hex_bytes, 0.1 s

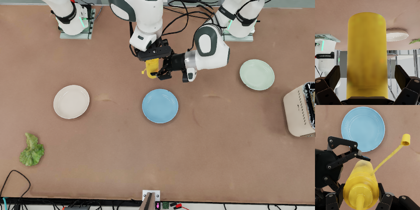R -29 769 480, 0 100 0, -97 0 -22, 62. L -30 844 480, -90 42 11, -12 0 -99, 88. Camera 1058, 0 95 32, 100 0 0

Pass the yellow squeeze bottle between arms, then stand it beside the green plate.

800800800800800800BED8008008008008008007BE
